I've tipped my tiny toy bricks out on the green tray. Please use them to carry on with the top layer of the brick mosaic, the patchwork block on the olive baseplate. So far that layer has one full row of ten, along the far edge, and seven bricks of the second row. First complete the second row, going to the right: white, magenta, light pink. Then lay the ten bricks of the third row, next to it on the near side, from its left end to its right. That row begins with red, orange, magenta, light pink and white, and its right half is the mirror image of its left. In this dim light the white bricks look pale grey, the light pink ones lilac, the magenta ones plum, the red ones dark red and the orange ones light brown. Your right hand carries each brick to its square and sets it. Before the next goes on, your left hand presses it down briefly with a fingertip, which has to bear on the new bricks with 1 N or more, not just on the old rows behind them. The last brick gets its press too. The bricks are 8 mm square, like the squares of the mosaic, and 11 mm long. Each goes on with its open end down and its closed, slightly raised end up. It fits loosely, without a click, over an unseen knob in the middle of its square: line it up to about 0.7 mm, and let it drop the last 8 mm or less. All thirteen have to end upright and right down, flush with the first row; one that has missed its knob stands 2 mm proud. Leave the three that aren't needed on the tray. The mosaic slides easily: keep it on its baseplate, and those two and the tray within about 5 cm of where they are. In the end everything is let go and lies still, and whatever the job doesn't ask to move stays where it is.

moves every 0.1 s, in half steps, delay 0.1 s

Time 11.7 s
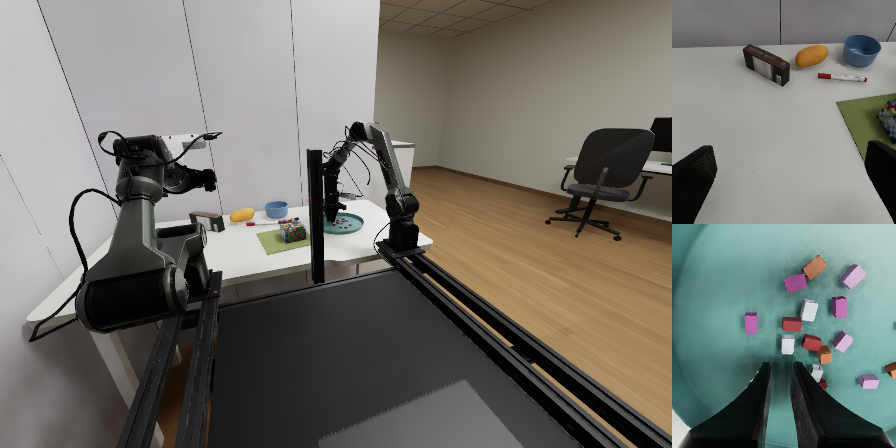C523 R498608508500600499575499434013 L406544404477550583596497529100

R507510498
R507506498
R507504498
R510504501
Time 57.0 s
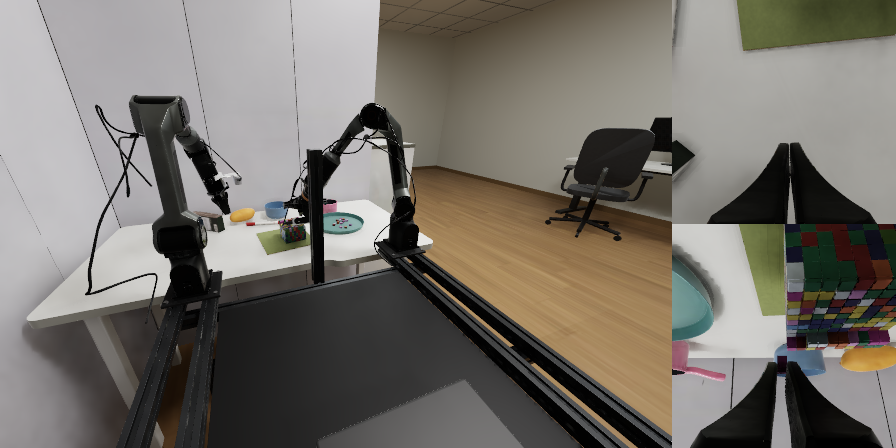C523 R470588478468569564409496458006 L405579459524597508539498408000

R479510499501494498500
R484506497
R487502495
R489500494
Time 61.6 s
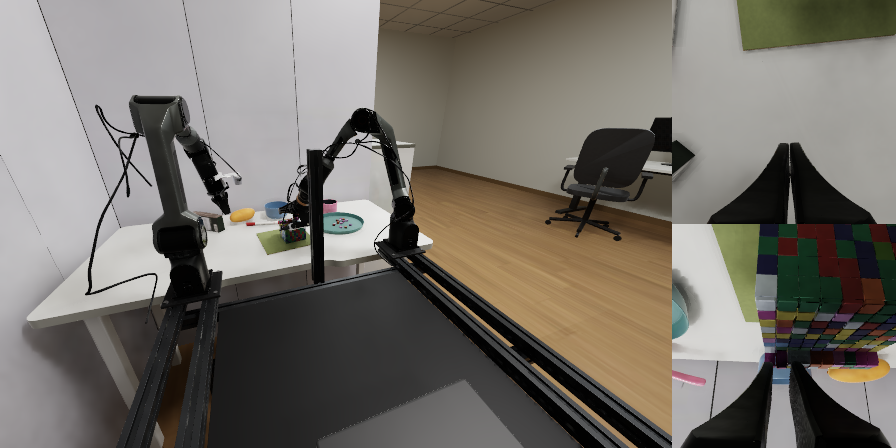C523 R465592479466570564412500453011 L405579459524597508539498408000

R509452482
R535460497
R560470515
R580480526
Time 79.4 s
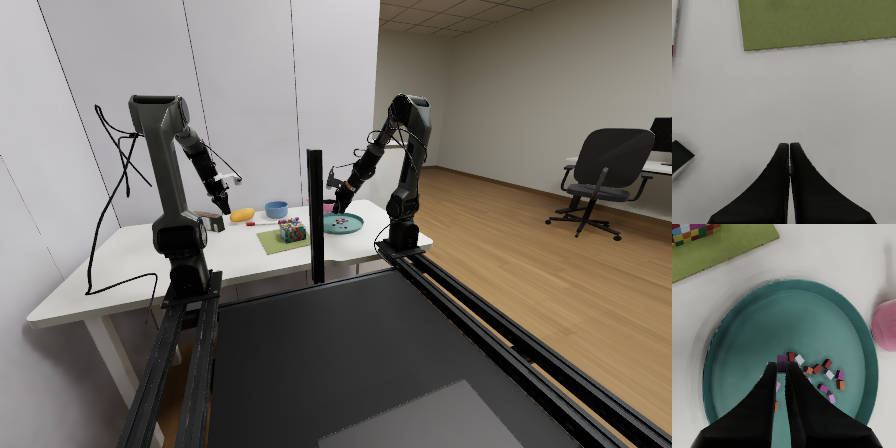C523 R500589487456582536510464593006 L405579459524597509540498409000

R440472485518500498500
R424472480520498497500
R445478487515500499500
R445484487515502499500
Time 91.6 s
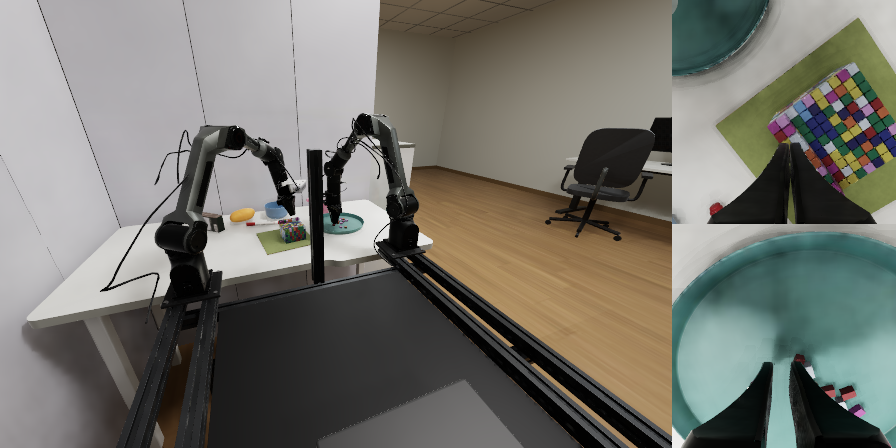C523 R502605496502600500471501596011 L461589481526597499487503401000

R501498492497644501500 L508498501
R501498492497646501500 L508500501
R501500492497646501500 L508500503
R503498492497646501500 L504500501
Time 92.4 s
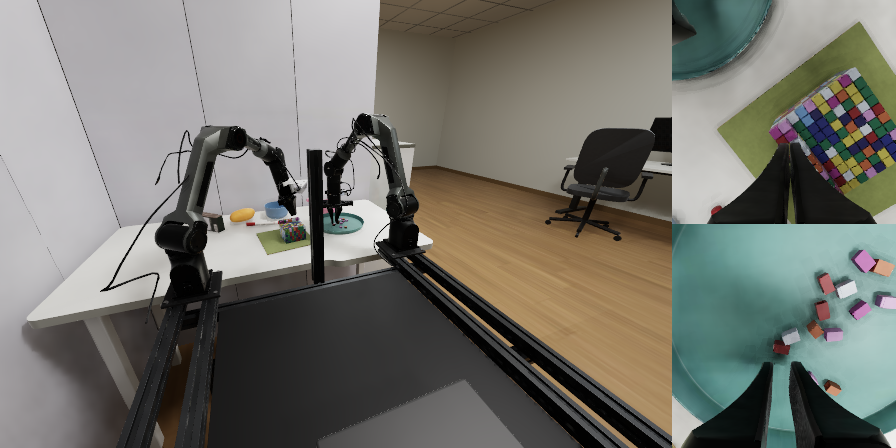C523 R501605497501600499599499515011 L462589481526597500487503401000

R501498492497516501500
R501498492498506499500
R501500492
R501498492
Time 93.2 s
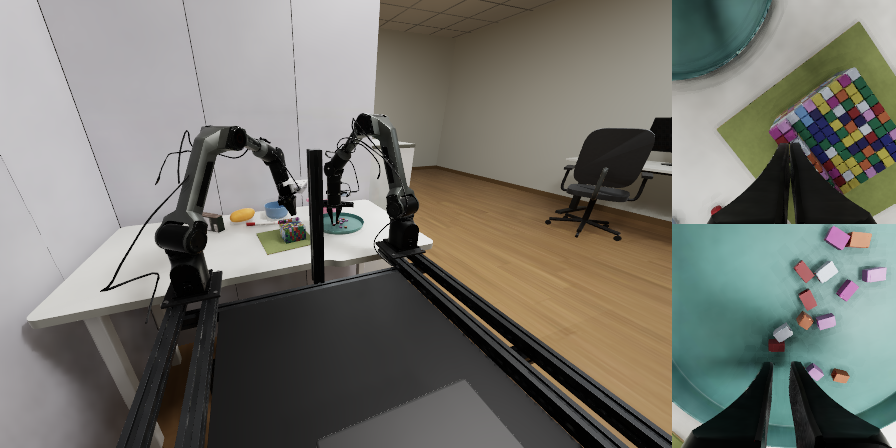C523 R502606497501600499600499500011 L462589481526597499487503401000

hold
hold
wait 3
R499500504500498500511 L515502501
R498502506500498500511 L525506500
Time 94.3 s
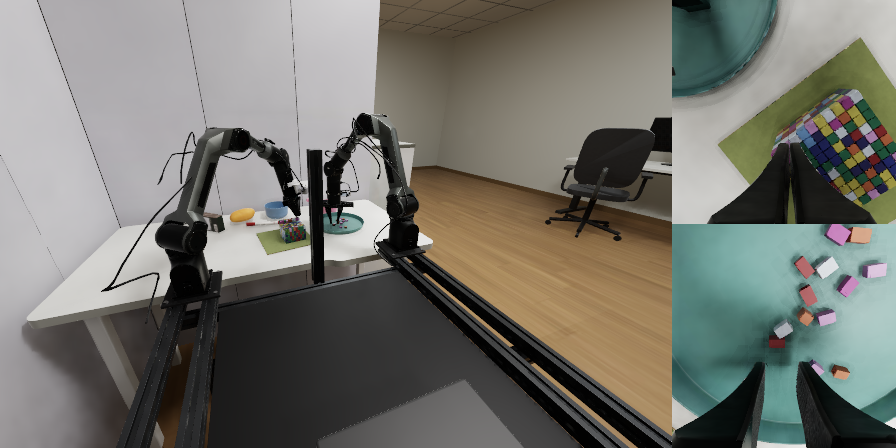C523 R501605497501600498600499500021 L466589481526597499486503401000

R495510513 L501506503
R499512510 L501506503
R499514508 L501506503
R499514508 L501506503
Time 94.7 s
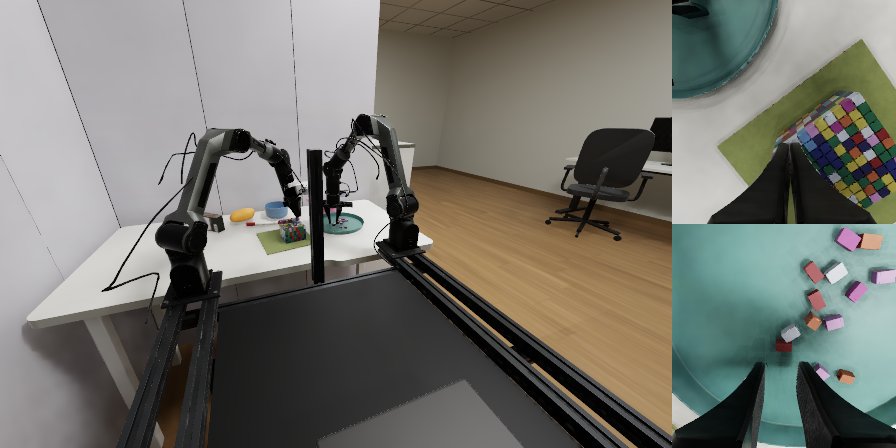C523 R500606497500600498600500502021 L467590481525597499486502401000

R499516510 L501508503
R499516510 L501510503
R499518510 L501514503
R499518510 L502516501
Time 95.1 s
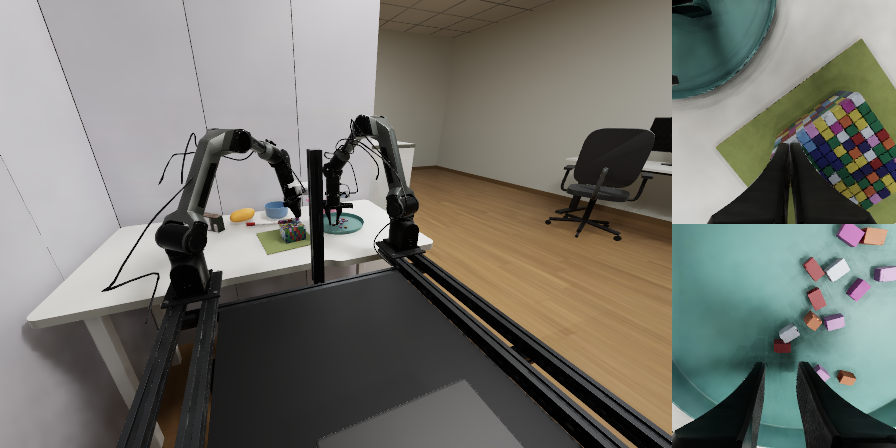C523 R501607497501600497600499502021 L467590481525597498486502401000

R499516510 L502514501
R499514510 L500512500
R499510510 L500508500
R500510511 L500508500
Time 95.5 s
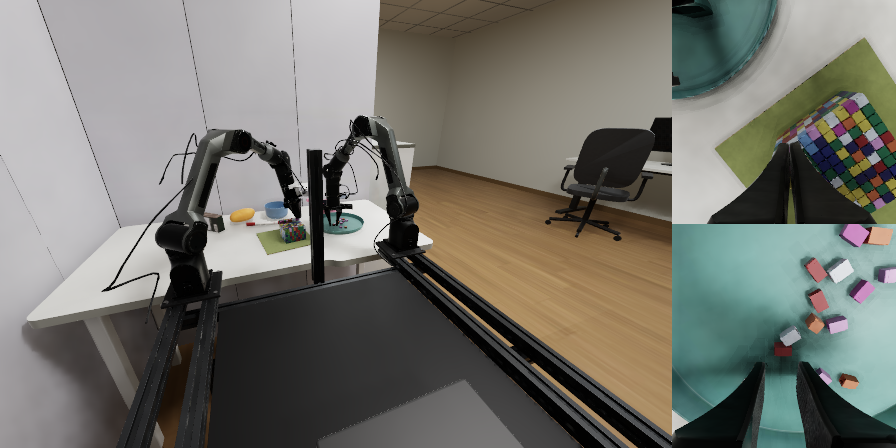C523 R501608497501600497600499502021 L467592481525597499486502401000

R500510511 L500508500
R499510510 L500506500
R499508508 L500506500
R498504506 L500506500
R498500506 L501504498
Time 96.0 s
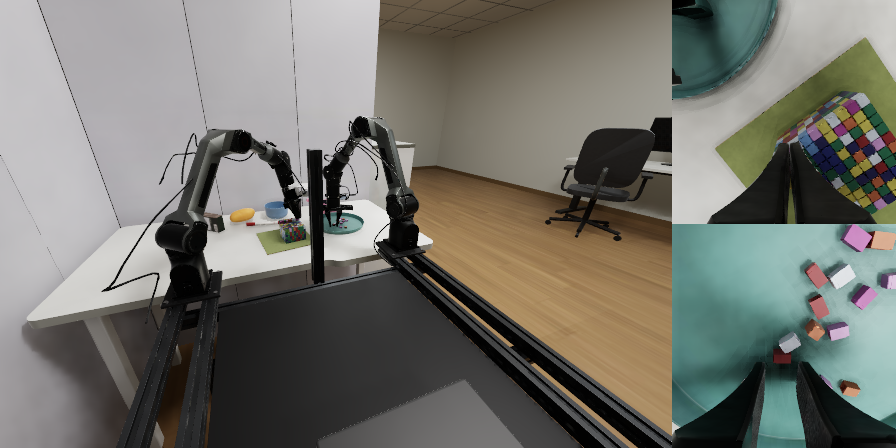C523 R501609497501600497600499502021 L467592481525597499487502401000

L501504498
L500504500
L501504498
L501504498
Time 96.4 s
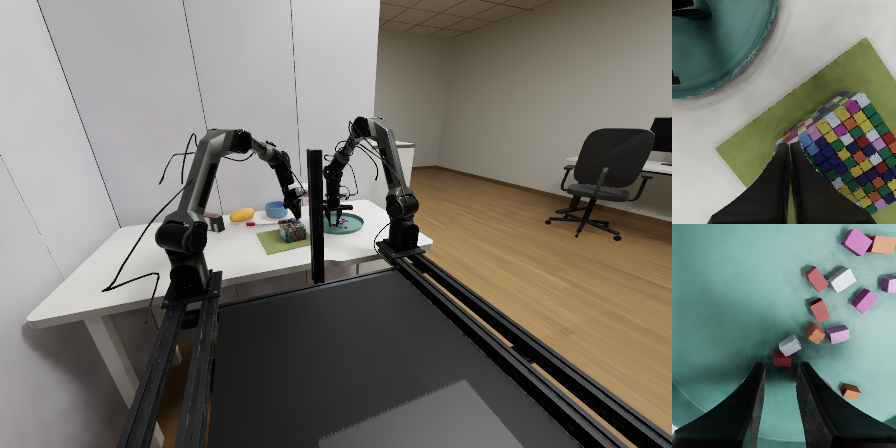C523 R501609498501600497600499503021 L467592481525597499486503401000

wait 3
R501500498500500500487 L500484500
R501500498501500498487 L500464500
R501500498500500500495 L474456489
L447450481500496500500
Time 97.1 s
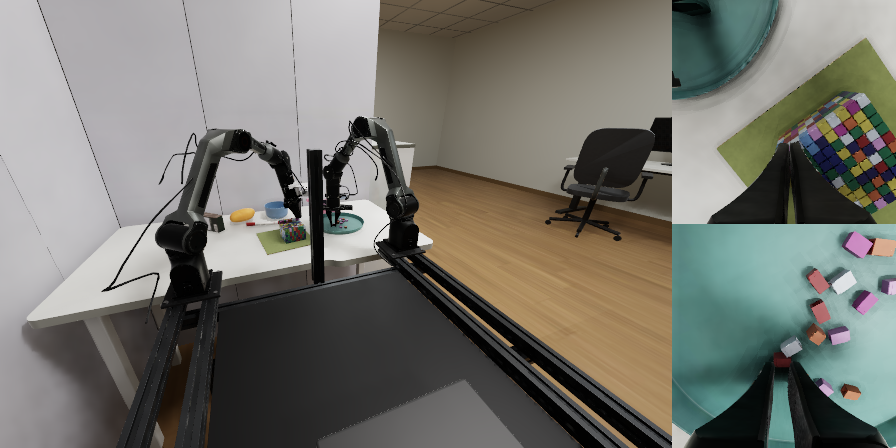C523 R500609498501600497600499503010 L467591481525597499486503401000

L434452477
R501486498 L419458476500492500500
R501472498 L418466475500488500500
R500464500 L423470477498488499500
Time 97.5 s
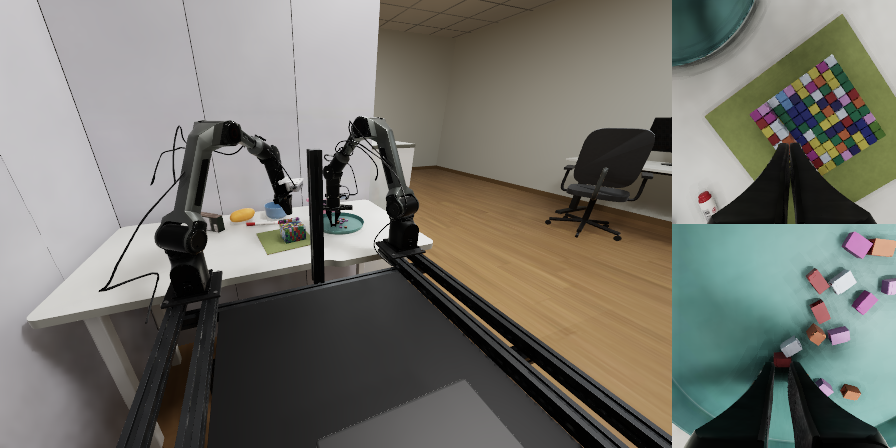C523 R500609498501600497600499503010 L457586477525597499489502401000

R490468509500490500500 L423472477500484500500
R484478516500478500500 L419472476500484500500
R481486517500472500500 L423474477500484500500
R491496507499450497500 L421476478500482500500
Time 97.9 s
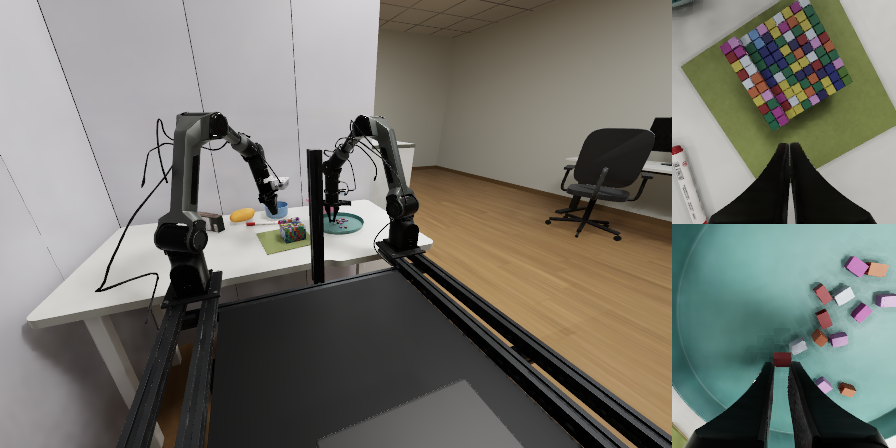C523 R499605500500600499600500506010 L446584472525597498496499400000

R499500497497430497500 L419476476501480498500
R502500494497422497500 L423478477501480498500
R502500494497416497500 L423478477501478498500
R502500494497412497500 L421480476503476499500
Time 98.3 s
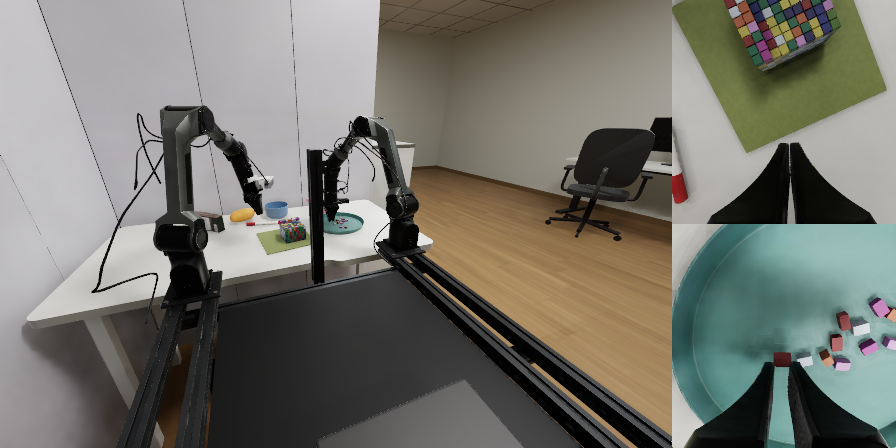C523 R497605501500600499590501543010 L431583467525597500508498400000

R502500494497416497500 L425480478503478499500
R504500495499416497500 L423480477503476499500
R503498497499414497500 L421480476503476499500
R503498497499418497500 L425482478503476499500
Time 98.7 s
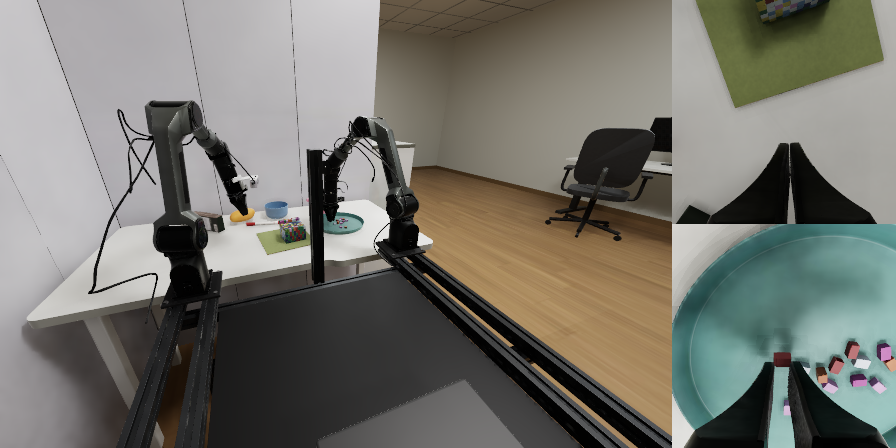C523 R497605501501600499560501580010 L418582463525597503521497402000

R503498497499420497500 L430482477503476499500
R503498497499428497500 L437484480503478499500
R503498497499438497500 L445484483503480499500
R503498497499448497500 L453484488503484499500
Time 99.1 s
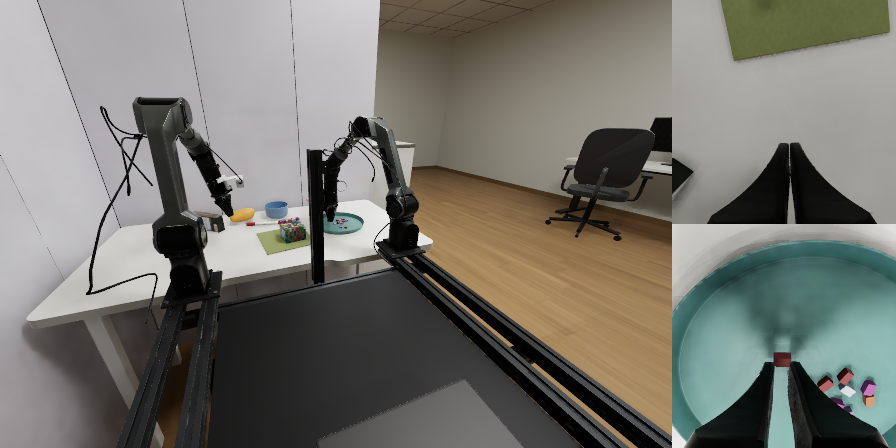C523 R497605500501600499522501598010 L407581459525597505533497406000

R503498497499458497500 L461484490503486499500
R503498497498474499500 L477484494503492499500
R503498497499446497500 L489486496
R503498497499412497500 L494486498
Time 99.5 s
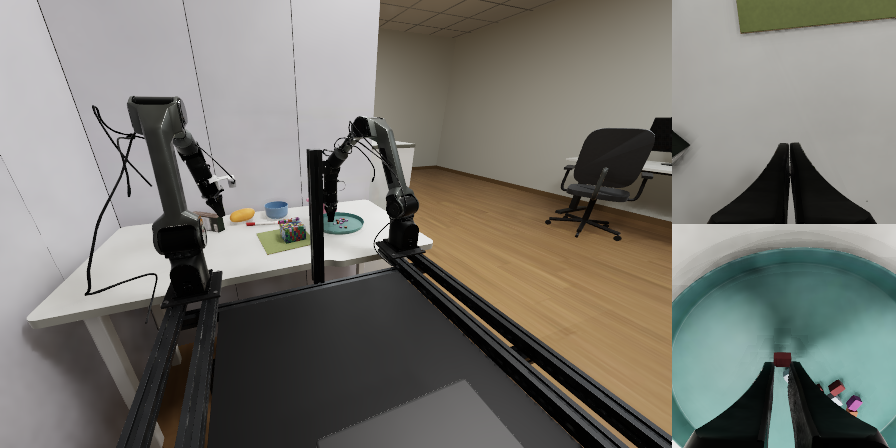C523 R498605500501600499501501600010 L401581457524597507539497408000

R501498496499384497500 L498486499
R503498497499374497500 L498486499
R503506497499414497500 L498486499
R503512497499456497500 L500488500
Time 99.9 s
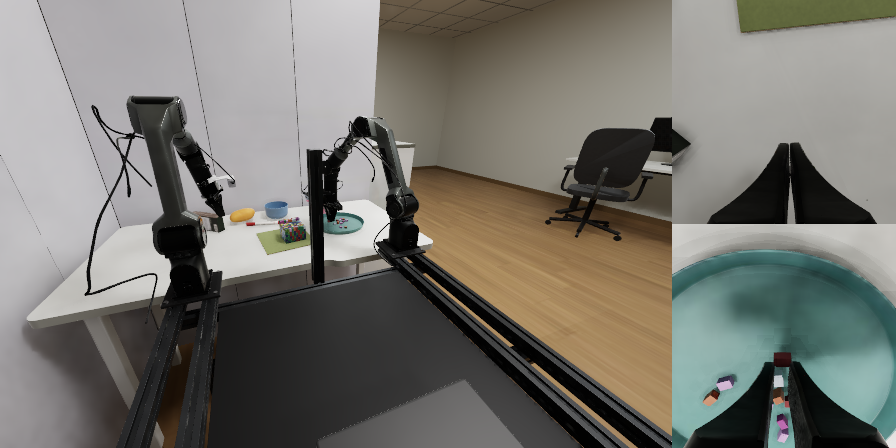C523 R498605500502600500443501582010 L401580457524597508539498408000

R501518496498486499500 L500492500
R503520499 L500494500
R503520497 L499496502
R501516496 L499496502
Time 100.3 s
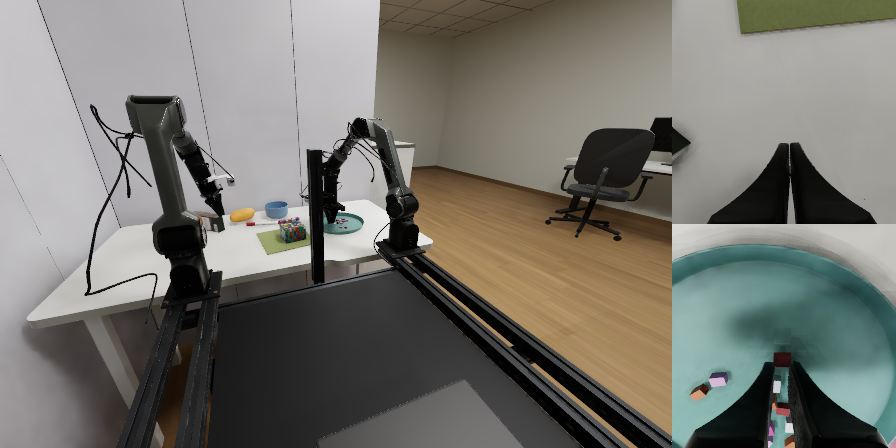C523 R498607500502600499434502575010 L401580457525597508540497408000

R502514494 L499496504
R502512494
R504508495
R504506495
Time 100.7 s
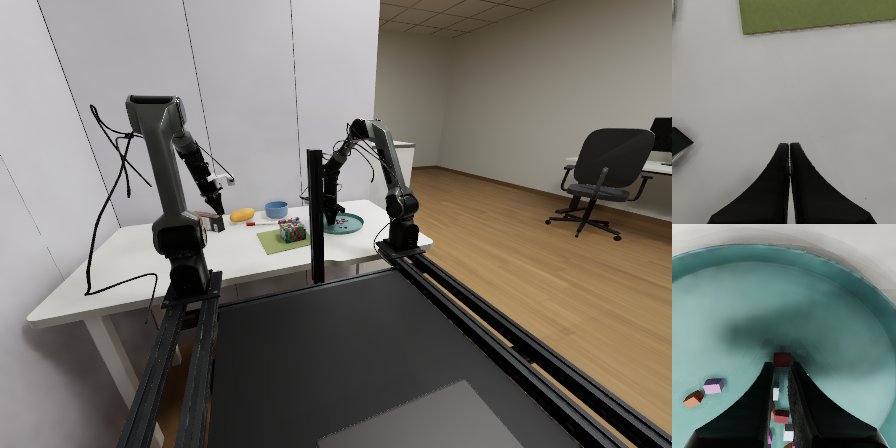C523 R498608500502600499433502575010 L401579457525597508540498408000

R505506493
R505506493
R505506493
R502504494
hold
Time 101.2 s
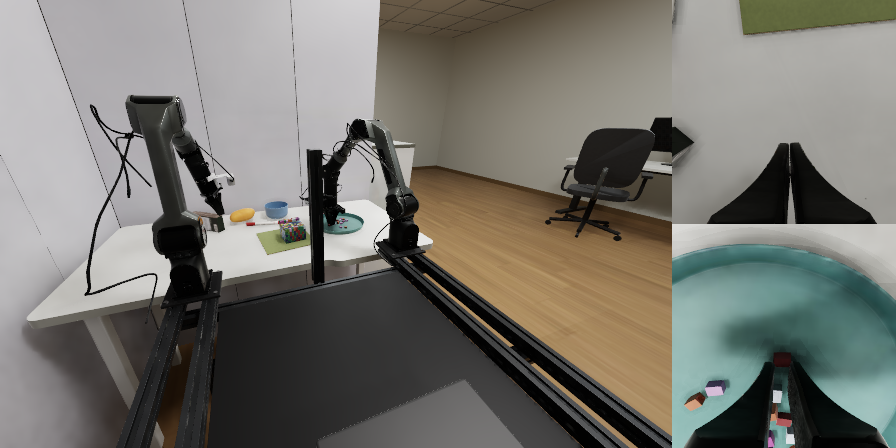C523 R498609499502600499433502574010 L401579457525597508540498408000

hold
hold
R500500500500500500507
R500500500500500500507
hold
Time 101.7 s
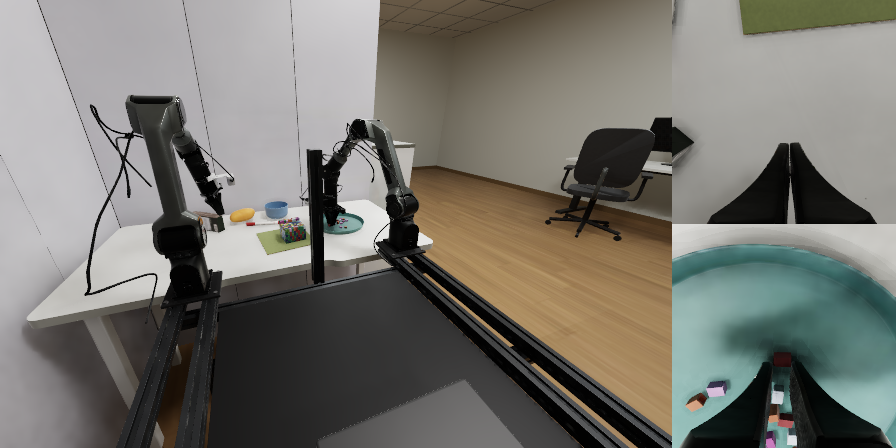C523 R499609499503600499433503574014 L401579457525597508540498408000

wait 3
R500482500
R500464500
R500466500500548500500
R499472502500594500500
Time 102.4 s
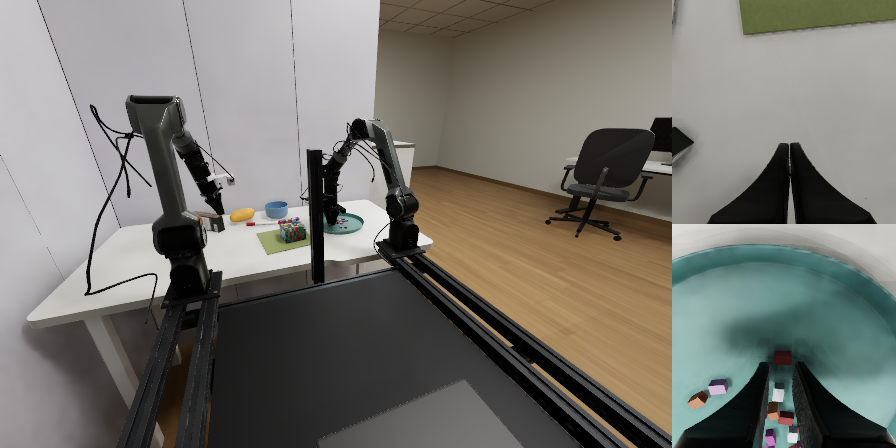C523 R499608499503600499434503575016 L401579457525597508540498408000

R497480503500632500500
R497484503500644500500
R497482501507610511500
R498482499516572521500
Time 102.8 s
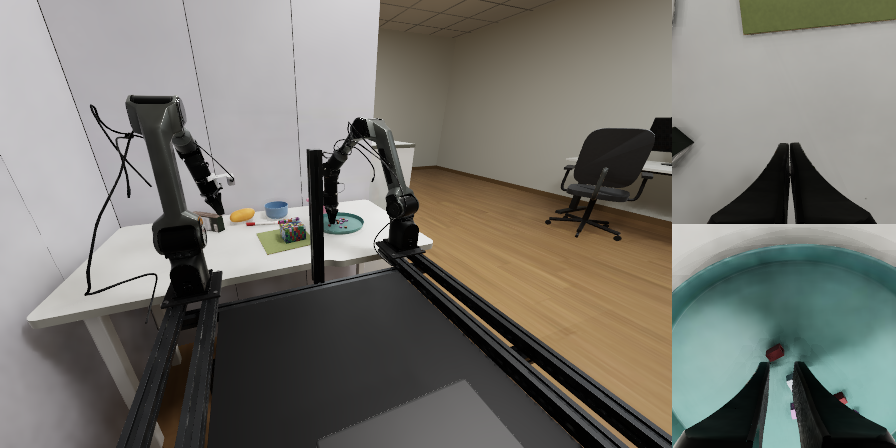C523 R499607499503600498494503600016 L401579457525597508540498408000

R499484497522544527500
R496486501525536532500
R494486500524534534500
R493484502523534536500
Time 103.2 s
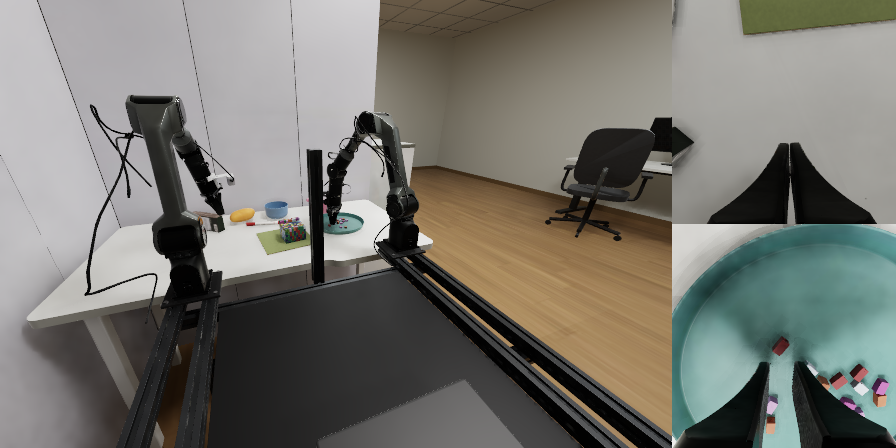C523 R500606497494600506519495598016 L401579457525597508540498408000

R495484502523536536500
R496484505523536536500
R496484505521536537500
R495484502520534539500
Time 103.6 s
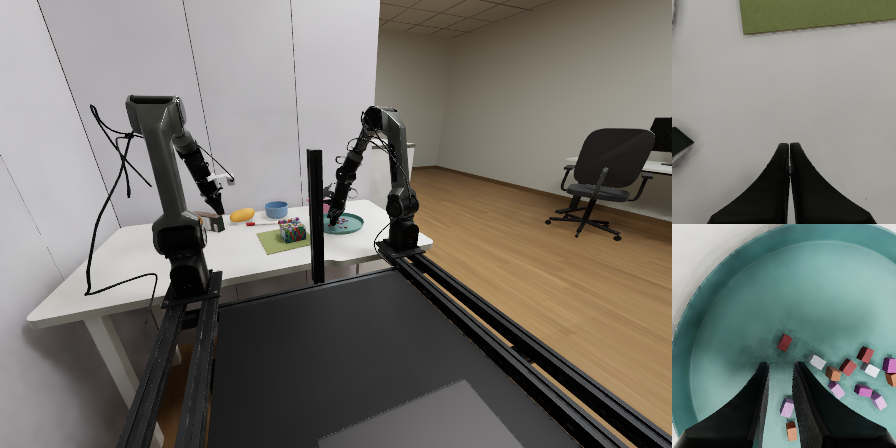C523 R500606495479596520537489592016 L401579457525597508540498408000

R495486502520534539500
R495486502518534540500
R495486502517534542500
R493484502515532541500
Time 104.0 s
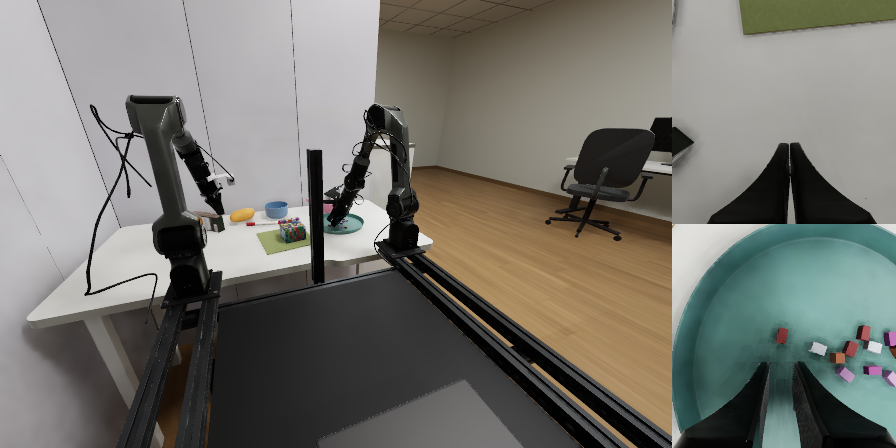C523 R501606494466587536558490581016 L401579457525597508540498408000

R494486500515530541500
R495492496511530540500
R496494499506522530500
R495492502504512518500
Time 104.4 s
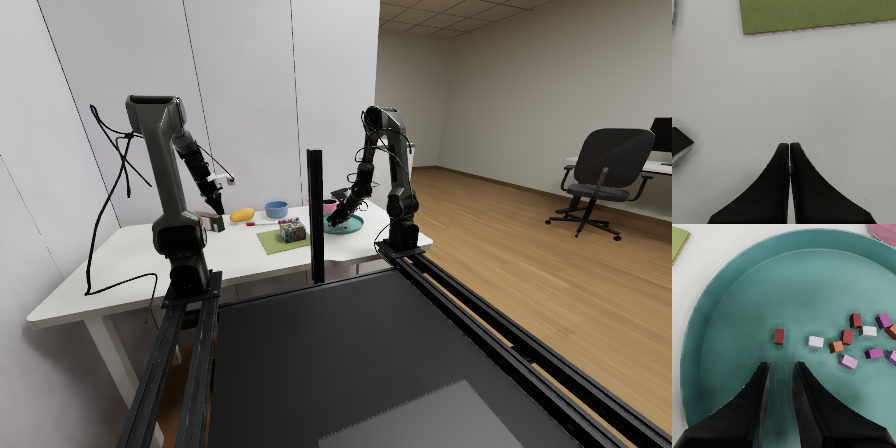C523 R501605493456576548572497570016 L401579457525597508540498408000

R492492504503504510500
R494494504
R495496502
R496498501
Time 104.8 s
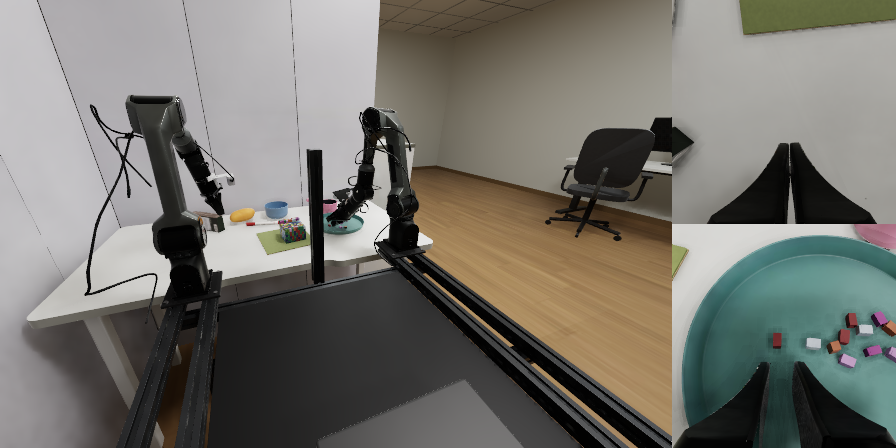C523 R501605493454574550574500567016 L401579457525597508540498408000

R496498501
hold
hold
hold
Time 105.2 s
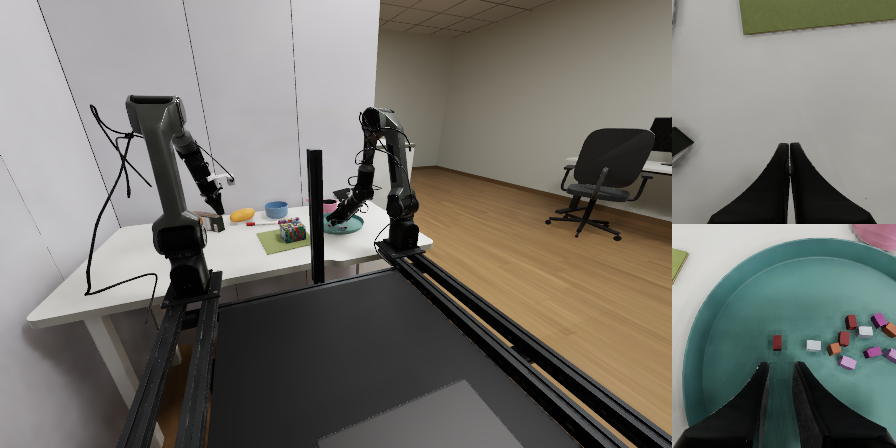C523 R501605494454573551574501567016 L401579457525597508540498408000

R489502507
R482506515
R476506521
R477504522
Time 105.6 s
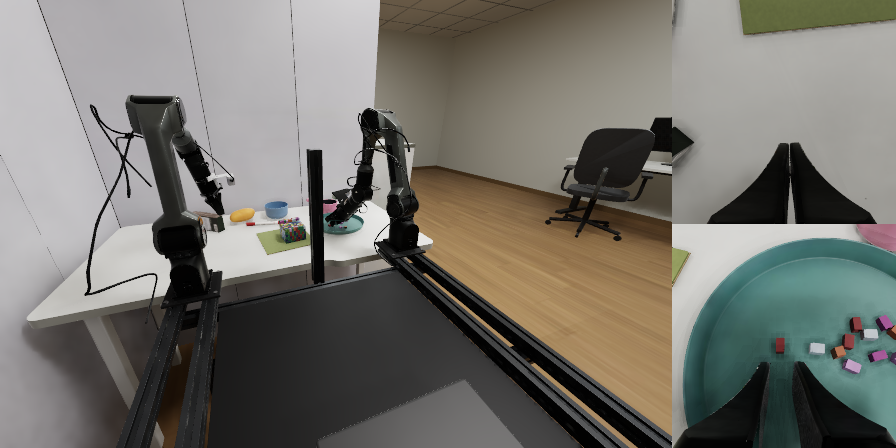C523 R500605494454573550574501567016 L401579457525597508540498408000

R485506514
R493510508
R498512506
R498510506
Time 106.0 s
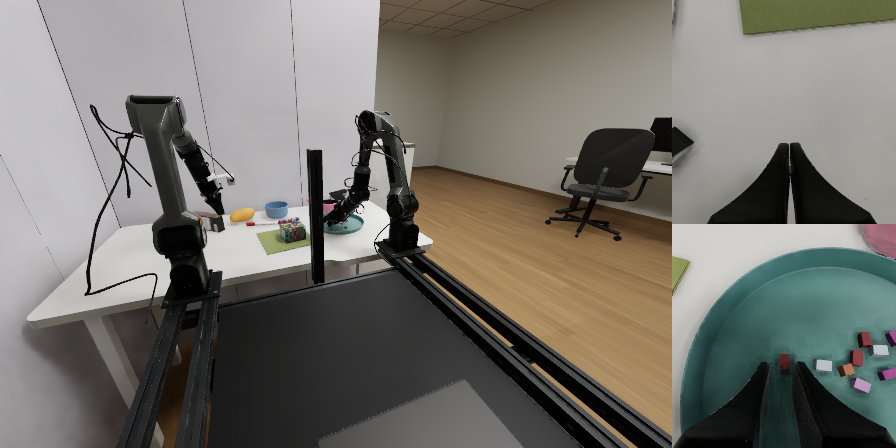C523 R497607496453573550573501568016 L401579457525597508540498408000

R497508508
R497504509
R497502509
R497502509
